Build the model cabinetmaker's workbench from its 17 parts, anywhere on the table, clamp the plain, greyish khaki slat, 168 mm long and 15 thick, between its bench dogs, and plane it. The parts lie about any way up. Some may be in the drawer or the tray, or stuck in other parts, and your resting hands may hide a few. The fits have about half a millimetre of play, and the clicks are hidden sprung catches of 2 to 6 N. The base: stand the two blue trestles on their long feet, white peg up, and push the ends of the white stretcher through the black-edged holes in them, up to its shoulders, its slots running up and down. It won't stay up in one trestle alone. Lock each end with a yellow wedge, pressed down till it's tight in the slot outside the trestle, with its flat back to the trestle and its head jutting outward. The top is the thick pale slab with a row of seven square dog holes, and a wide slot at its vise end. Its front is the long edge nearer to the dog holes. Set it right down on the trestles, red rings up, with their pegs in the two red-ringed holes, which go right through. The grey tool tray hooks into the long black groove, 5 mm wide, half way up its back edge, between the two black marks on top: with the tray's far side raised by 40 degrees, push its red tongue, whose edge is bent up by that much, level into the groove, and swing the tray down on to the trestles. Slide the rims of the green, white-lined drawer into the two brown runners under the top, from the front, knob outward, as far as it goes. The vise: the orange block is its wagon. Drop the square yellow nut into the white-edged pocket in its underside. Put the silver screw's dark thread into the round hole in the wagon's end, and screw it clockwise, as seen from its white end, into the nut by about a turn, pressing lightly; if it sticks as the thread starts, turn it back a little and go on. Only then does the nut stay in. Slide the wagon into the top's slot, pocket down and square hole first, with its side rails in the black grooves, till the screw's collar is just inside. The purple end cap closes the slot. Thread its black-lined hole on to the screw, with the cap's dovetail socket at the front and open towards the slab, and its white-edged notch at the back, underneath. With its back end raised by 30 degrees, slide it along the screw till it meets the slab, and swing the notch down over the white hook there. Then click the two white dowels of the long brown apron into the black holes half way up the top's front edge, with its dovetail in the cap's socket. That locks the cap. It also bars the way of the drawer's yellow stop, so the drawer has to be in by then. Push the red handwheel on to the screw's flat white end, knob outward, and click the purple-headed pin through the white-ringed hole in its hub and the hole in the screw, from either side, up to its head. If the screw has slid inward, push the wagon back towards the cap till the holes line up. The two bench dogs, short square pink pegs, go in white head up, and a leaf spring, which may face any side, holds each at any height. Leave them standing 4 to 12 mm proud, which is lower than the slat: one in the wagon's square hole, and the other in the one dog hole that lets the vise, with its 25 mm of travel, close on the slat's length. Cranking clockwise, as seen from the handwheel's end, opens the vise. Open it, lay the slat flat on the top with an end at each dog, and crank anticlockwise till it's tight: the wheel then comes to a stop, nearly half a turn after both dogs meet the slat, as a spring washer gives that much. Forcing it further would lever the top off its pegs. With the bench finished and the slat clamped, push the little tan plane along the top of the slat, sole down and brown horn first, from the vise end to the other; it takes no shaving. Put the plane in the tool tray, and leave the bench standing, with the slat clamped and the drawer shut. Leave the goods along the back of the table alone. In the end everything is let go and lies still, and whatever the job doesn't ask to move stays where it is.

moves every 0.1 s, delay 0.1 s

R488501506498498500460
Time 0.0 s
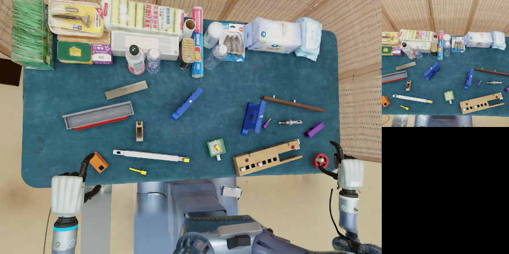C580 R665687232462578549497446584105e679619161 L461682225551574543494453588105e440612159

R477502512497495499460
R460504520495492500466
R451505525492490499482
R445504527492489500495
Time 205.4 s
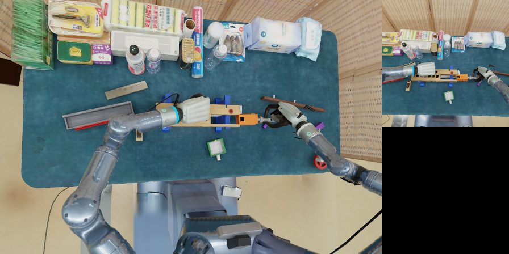C580 R612704267428566481499527596015e656597210 L540701277509597521600491499000e465630213

R493502499e487495509 L498505499
R496501500 L498505499
R498501499 L498505499
L498505499
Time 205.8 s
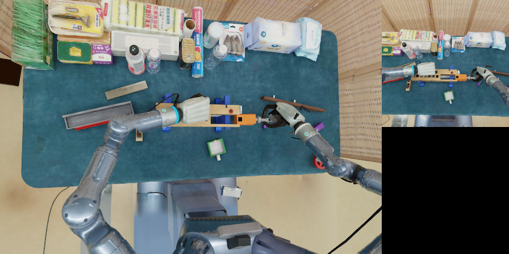C580 R611705267428566480499528596015e653596212 L540701277509597521600491499000e465630213

L498505499
L498505499
L498504499
L498504499
L498504499
L498504499
R498500500500499498490 L498505499
R496500501500499496490 L498505499
R493499501 L498505499
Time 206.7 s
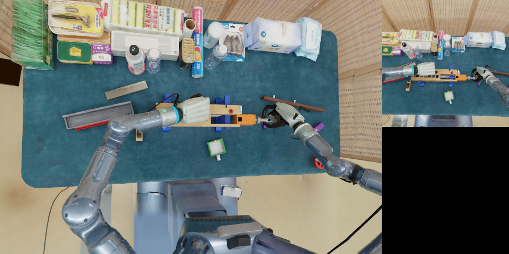C580 R610705267430568480499527596015e651595213 L540701277509597521600491499000e465630213

R493500500 L498505499
R494501500e486497507 L498505499
R493500500e484496508 L498505499
R492500501502499499490 L498505499
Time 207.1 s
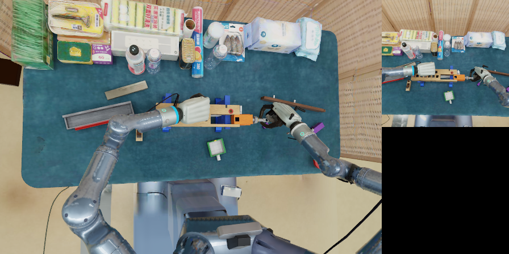C580 R607705267430569480499528596015e646594216 L540701277509597521600491499000e465630213

R495500500 L498505499
R495500500 L498505499
R494500501e487497506 L498504499
R492500501e483497507 L498504499
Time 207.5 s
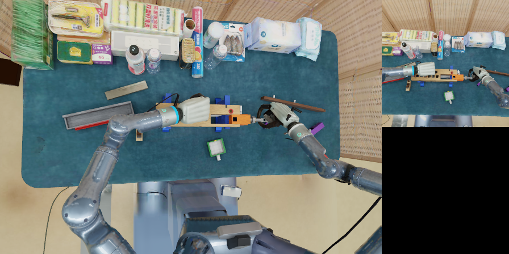C580 R605705266430568481500527596015e643593217 L540701277509597521600491499000e465630213

R492499501 L498504499
R490499501501499500490 L498504499
R500500500500500500490 L498505499
R500500500 L498505499
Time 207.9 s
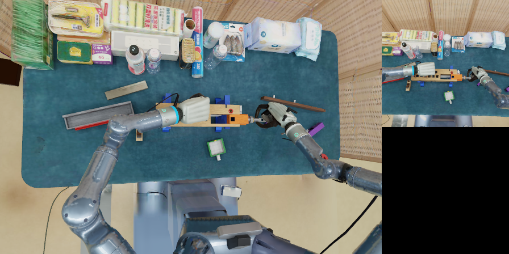C580 R602705266430569481499526596015e639593219 L539701277508597522600491499000e465630213

R502500500 L498505499
L498505499
L498504499
R500500500 L498504499
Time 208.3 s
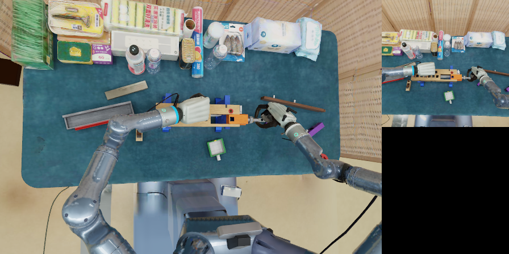C580 R603705266430569481500527596015e638592219 L539701277509597521600491499000e465630213

R498500500 L498504499
R495500500 L498504499
R493500499 L498504499
R492500499e483498506 L498504499
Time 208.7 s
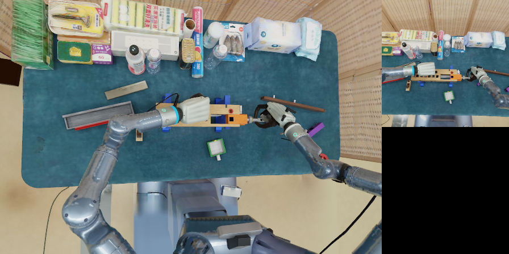C580 R601705266430569481500527596015e636592220 L539701277509597521600491499000e465630213

R492500500e480498506 L498504499
R495501500 L498504499
R496501500 L498505499
R495500500 L498505499
